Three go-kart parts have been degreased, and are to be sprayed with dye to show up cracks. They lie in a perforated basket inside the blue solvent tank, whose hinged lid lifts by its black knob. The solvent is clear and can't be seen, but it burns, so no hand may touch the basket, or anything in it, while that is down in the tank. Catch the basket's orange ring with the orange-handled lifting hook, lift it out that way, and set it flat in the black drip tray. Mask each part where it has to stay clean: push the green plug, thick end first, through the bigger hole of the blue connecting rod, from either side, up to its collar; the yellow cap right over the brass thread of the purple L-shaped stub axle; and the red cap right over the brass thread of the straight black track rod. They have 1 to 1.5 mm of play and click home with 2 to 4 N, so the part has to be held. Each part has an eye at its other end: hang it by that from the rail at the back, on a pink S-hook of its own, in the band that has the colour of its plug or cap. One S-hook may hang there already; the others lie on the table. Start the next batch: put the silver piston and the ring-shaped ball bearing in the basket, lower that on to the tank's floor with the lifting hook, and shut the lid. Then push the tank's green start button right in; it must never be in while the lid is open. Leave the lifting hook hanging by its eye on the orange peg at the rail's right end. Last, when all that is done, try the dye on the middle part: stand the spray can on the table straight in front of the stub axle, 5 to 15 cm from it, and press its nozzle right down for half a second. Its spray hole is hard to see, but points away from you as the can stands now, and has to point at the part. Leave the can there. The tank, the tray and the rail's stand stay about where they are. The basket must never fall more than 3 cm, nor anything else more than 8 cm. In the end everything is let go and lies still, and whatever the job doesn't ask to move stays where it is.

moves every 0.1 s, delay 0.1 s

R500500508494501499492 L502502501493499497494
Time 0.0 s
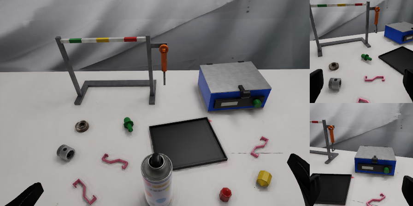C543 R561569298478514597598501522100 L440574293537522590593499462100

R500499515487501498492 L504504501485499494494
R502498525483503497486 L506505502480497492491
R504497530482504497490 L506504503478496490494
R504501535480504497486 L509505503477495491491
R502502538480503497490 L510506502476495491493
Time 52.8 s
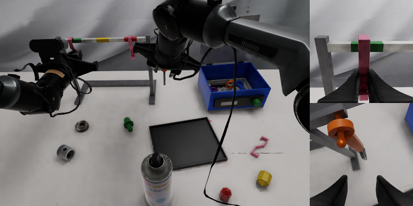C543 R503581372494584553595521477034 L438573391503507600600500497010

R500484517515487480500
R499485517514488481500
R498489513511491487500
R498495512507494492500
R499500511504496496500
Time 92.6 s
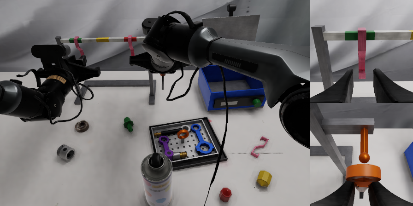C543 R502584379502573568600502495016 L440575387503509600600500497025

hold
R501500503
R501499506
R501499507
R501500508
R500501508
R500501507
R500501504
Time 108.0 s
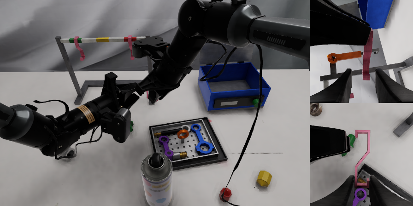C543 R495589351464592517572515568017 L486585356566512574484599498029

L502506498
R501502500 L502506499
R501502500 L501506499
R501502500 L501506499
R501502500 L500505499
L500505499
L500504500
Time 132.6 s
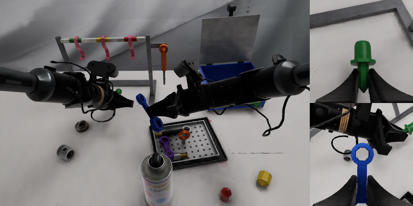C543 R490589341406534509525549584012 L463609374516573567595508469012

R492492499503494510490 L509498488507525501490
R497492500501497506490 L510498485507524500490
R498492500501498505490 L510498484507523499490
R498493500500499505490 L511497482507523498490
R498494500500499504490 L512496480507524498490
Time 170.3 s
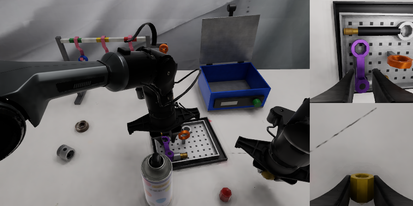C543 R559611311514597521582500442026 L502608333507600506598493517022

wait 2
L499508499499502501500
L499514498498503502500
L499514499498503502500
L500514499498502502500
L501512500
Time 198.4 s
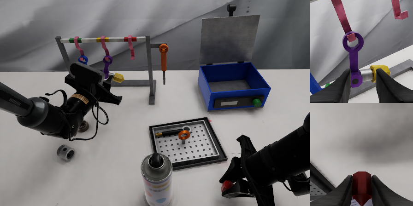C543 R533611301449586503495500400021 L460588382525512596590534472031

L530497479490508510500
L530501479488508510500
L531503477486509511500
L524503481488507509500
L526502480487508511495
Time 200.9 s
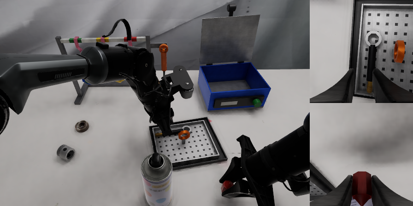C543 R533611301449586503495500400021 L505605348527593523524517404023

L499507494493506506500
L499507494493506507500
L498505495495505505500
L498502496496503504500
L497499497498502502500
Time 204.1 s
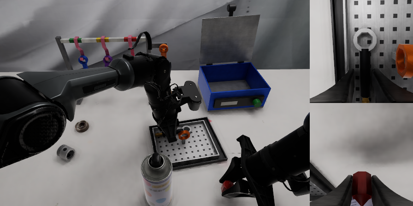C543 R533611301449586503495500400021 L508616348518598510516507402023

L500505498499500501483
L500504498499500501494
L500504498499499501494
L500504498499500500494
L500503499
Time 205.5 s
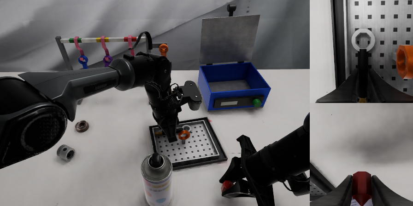C543 R533611301449586503495500400021 L508616348518598510516507402012

L499502499
L500502499
L500502499
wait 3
L499490500502499499490
L498478501503499498490
L497467499504499496490
L497455499506499494490
L493454496502493491490
L490458493499488488490
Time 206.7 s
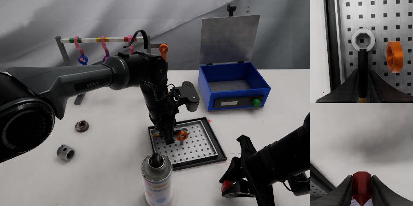C543 R533611301449586503495500400021 L506612343519598509518506402011

L487466492495484487490
L486472492493481487490
L488474494493480487490
L490474495493481487490
L491474496493481487490
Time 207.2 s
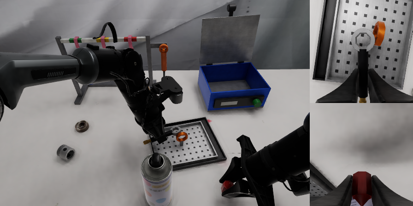C543 R533611301449586503495500400021 L498608336530595501541488409011

L492474497492481487490
R494492497506500501490 L494474500493481487490
R488485493512500502490 L495474502493481487500
R482479492517501502490 L496475503493481487506
R479477493519502503490 L496475504492481487506
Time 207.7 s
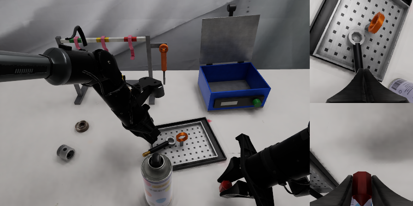C543 R530607300448585509497509400021 L495606332542590494557468425000

R500500500500500500490 L500500500500500500505
R500500500500500500490 L500500500500500500500
L501497501502501500505
R497498497 L502490505502499498505
L502487508504500498500
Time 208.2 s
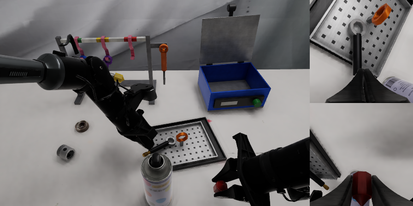C543 R527604299447583515497517401021 L493608329545589490563460433001

R501502499 L502487509504500498500
R501502499 L502487509504500498500
R501502499 L503487508504500498500
R501502499 L507485510507502503508
L510485511509504508508
L511487510509504512512
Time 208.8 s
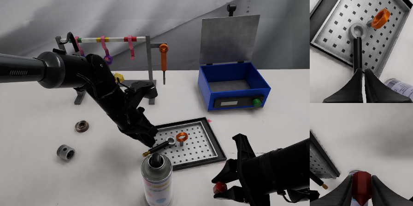C543 R527604298447583515497516401021 L494606332543590494563465430007

L511491507508504514509
L509496506507504515508
L507501504506504516505
L505503504506503515505
L504504504506503514500
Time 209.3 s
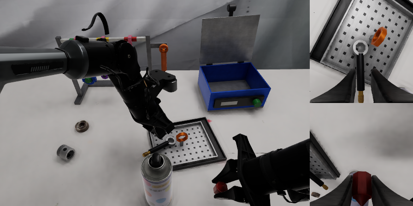C543 R527604298447583515497517401021 L499603336528596502563484424019

L502503503505502512500
L502503503504502511500
L503503504504502512500
L503503504504502511500
L501502502503501508500
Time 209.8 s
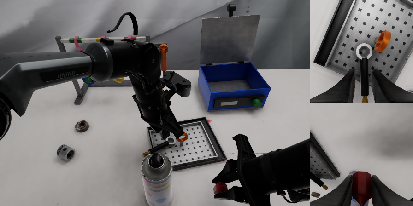C543 R527604298447583515497517401021 L501605337512599508560500420021

L499501500502500504500
hold
hold
hold
L498508498499499504500
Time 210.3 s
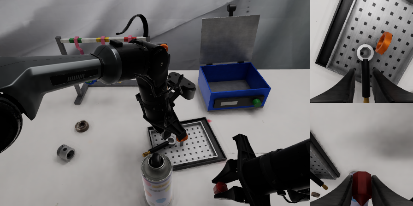C543 R527604298447583515497517401021 L501606337509599509560502420021

L497516495497499505500
L497514495497499505500
L498515496497499504500
L498514497497499504500
L499511498498499503500
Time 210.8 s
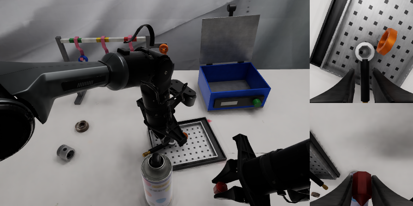C543 R527604298447583515497517401021 L501611336505600507561502421021

L499510499498499503500
L500508500
L500507500499500502500
L500508500498500502500
L500508500
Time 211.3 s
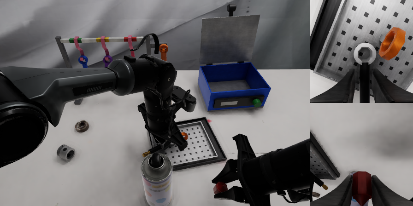C543 R527604298447583515497517401021 L500615336502600504561502421021

L500508500
L500506500499500502500
L500503500
hold
hold
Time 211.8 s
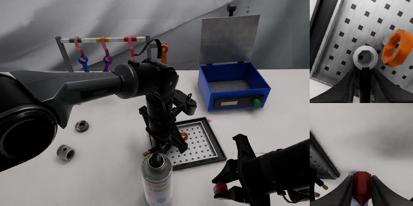C543 R527604298447583515497517401021 L501618336501600503561502421021

hold
L500500500500500501484
L500500500500500500484
L500500500500500500493
L499500500500500500493
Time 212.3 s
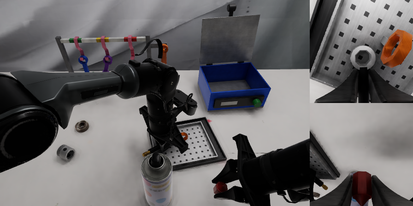C543 R527604298447583515497517401021 L501618336500600503561502421013

L499500500500500500493
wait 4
L498494501
L496488502501500498490
L491479502503500497490
L488472502504500496490
L486466504506500495490
L486463505507500493490
L489465505507501493490
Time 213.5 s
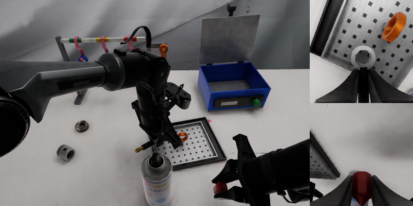C543 R527604298447583515497517401021 L496610335502600505562503421013

L492468504507501493490
L498478505503493493490
L502487506499486492490
L505493508496480492490
L506494509495477492490
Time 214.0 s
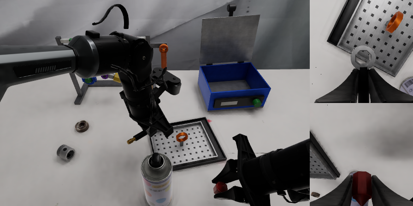C543 R527604298447583515497517401021 L493601336508599510567502426013

R494493495506498500490 L507495509495477492490
R488486489512496501490 L506497508494477492490
R485481489518496501490 L506498508493477492490
R486481491521496500490 L506498508493477492490
R484480497523496501490 L506497508493477492490
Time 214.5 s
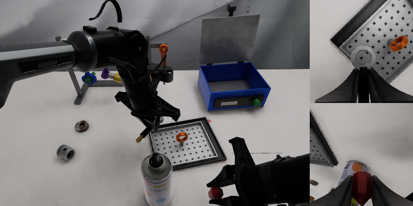C543 R523600294445580523502530404021 L495600339514599506586491450013

R482478501524495502490 L506497508493477492490
R479477507525494504490 L506497508493477492490
R478476511526493506490 L506497508493477492490
R480480514526493505490 L506497508493477492490
R482484515525492504490 L506496508493477492490
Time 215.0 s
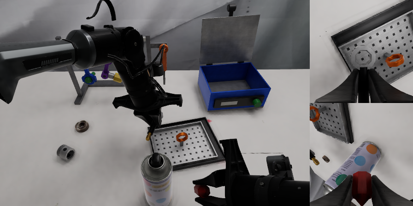C543 R515593295440567543508558419021 L496600341521598503596480481013

R486489522524494501490 L507496509493476492490
R488492528524495500490 L507496510494476492490
R488493533526494500490 L507496511494476492490
R488494536526493501490 L507496512495477492490
R488494538525492503490 L508495513495477491490
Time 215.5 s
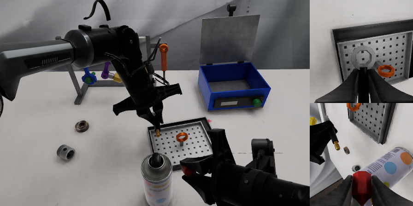C543 R510590307435548559514583447021 L497600343528596500595472517013

R488495537523492503490 L508495513496478492490
R490495528517494503490 L507495511498483493490
R491494525514495503490 L505496509500490495490
R492493524512496502490 L504496508501495496490
R492494522511496502490 L502497506501497497490
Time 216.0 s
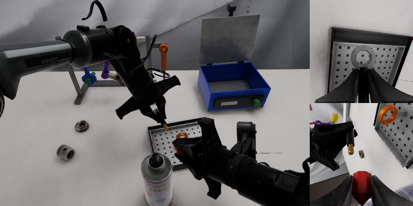C543 R508591318431535563515592465021 L499600344533595502588469536013

R493495518510497501490 L502497505501498498490
R494495513507498501490 L502497505501498498490
R495494512505498501490 L502498504
R495495512504498501490 L502498504
R495496512503499501490 L501498503
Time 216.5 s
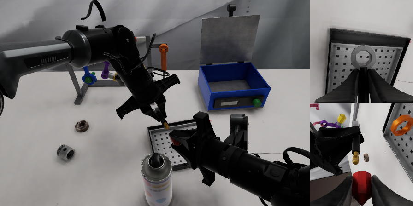C543 R506592324429531564516595472021 L499600345534594503587467537013

R495497511503499502490
R495497511502499502490
R496496509
R496494507
R497495504
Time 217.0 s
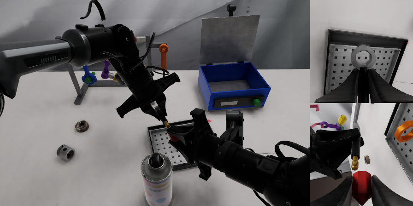C543 R505592326429530564516595473021 L499599346534594504587467537013

R498496504
R498496503
R498496503
R498496503
R499497502
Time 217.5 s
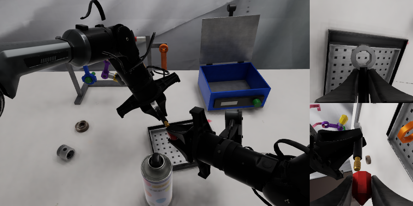C543 R505592327428529563515595474021 L499599346534594504587467537013

R499498501
hold
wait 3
R498500502
R496500504500501499490
R495500504
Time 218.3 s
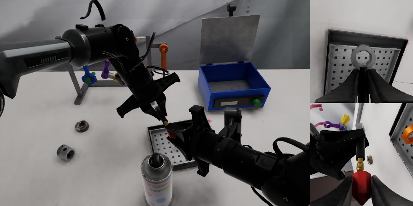C543 R504591328428528564514596475021 L499599346534594504587467537013

R498501502
R500503500
R501504500
R501503500
R501503500
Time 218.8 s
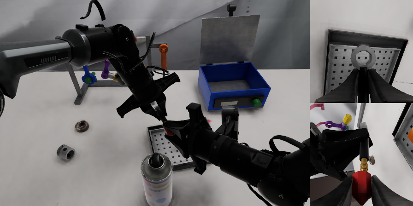C543 R503590328428527564514596475021 L499599346534594504587467537013

R501503500
hold
hold
hold
R500500503
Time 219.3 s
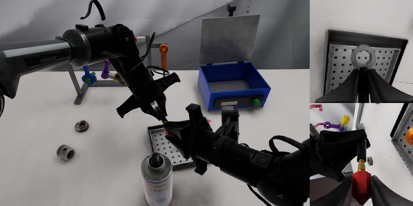C543 R503591328429529564515595474021 L499599346534594504587467537013

R500501507500501500490
R499502509
R499503510
R499503511
R499503511
R499503510
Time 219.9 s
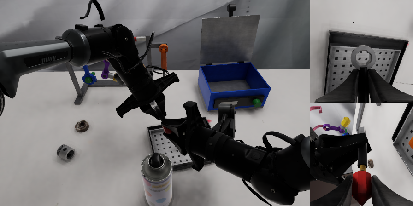C543 R502592331429528565515596475021 L498599347534594504586467538013

R500504510 L502500498
R500504510 L502500497
R500504510 L502500498
R501503507 L502500498
R501502504
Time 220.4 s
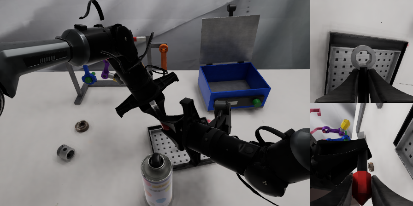C543 R501593335429528565515596475021 L498599347534594504586467538013

R501501503 L501500497
R502501503 L501500498
R502501503 L501500498
R502501503 L501500498
R502501503 L501500498
R501501502 L501500498
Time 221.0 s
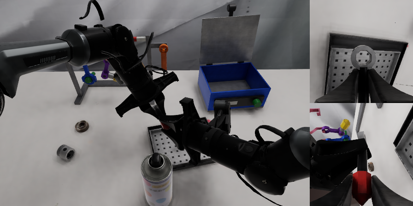C543 R501593335429528565515596475021 L498599347534594505586466538013

R501501502 L501500498
L501500498
L500500498
L501500498
L501500498
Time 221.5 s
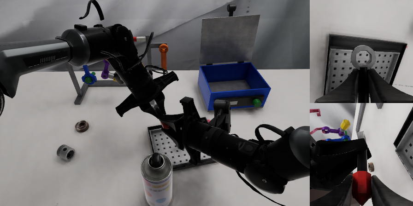C543 R501593335429528564515596474021 L498599348535594505586466538013

L501500498
R500500497 L501500498
R500499493 L501500498
R500500493 L500500498
R501500494 L500500498
R501500495500500499518
R501499495500500500518
R500499495500499500512
R499497494 L495499507
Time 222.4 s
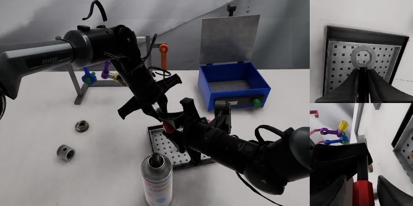C543 R501594335430530565515595473037 L500600344535594501587467537013

R499497495 L493499511503498500490
R499497496 L494499510503498500490
R499496498 L495499509503498500490
R499497498 L497499507
R499497499 L498500504
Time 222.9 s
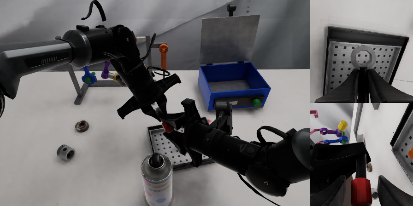C543 R502594335430530565515595473038 L499599345535594503587467537013

R508496492
R517493486501500500500
R528490486
R536487491
R527490496
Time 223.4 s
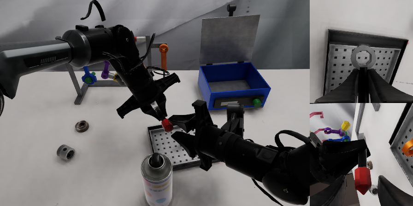C543 R508591331430529565515595474038 L499599346535594504587467537013

R520493505501500496500 L497494505507501498490
R517496513502500491500 L495488511514502496490
R513500524504500484500 L492484516521503495490
R508502532506500480500 L492482520524503495490
R505502535508500477500 L492483520525502496490
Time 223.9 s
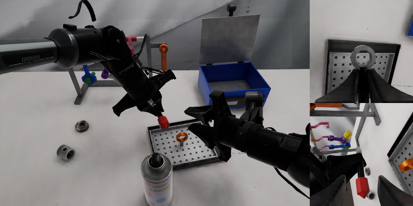C543 R516587336433534566527594479038 L496595350538590520586457529013

R507502537508500475500 L492484520525502496490
R508502536507500474500 L493485519526502498490
R510503536506501474500 L494485519526502499490
R511502534505501474500 L494486520526501500490
R512500534504501474500 L493486520526500501490
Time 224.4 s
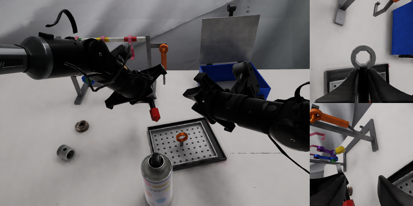C543 R519585350446545571557582491038 L492590358541577549585449510013

R513497533503501474500 L492487519526499503490
R514495531502501474500 L493487518526499504490
R516493529502501473500 L495488517525499505490
R517491527501500473500 L495489517525499506490
R518489524500500473500 L494490517525497508490
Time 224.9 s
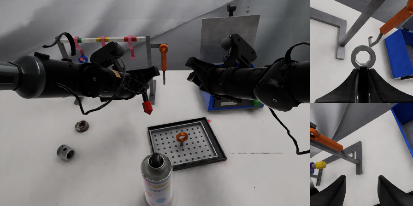C543 R524581362463555574579561494038 L488586364537561571588452496013

R519487522499500473500 L493491517525496509490
R520485518497500473500 L492496516524495510490
R521484515495500474500 L493499515523496510490
R522481510494500474500 L493501515522495511490
R522480507492500475500 L493501515522495512490
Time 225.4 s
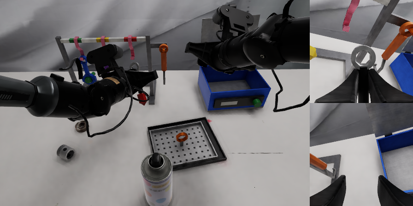C543 R533572371486566574597525495038 L483582372525535590593467487013

R521480502491499477500 L494501514522495513490
R520482499491499479500 L493502513522494513490
R513491498493499487500 L493503513521493513490
R506499498495500493500 L493503513521493513490
R501504499496501497500 L494502514518493511490
